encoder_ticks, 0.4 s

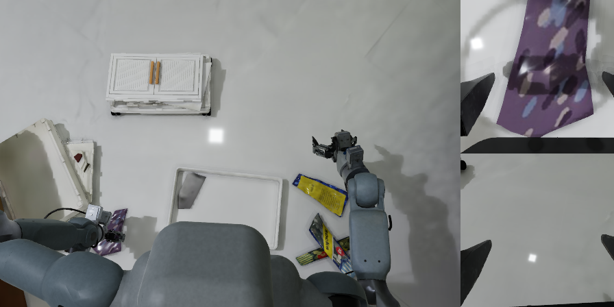R joints -71 60 33 93 18 -29 -20, 536 -326 224, 78 22 -59, 28 -96 0, 101. L joints 12 -21 99 -91 -98 5 -17, 183 419 14, 10 -1 -100, -13 -99 0, 97. Camera 36 -27 1518, 30 2 -95, 5 -100 0
1240,2732,2426,3110,2256,1722,1821,101,2184,1811,3169,1007,936,2107,1860,97

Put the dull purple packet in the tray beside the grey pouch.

1240,2732,2426,3110,2256,1722,1821,101,2189,1800,3168,1020,932,2104,1864,59
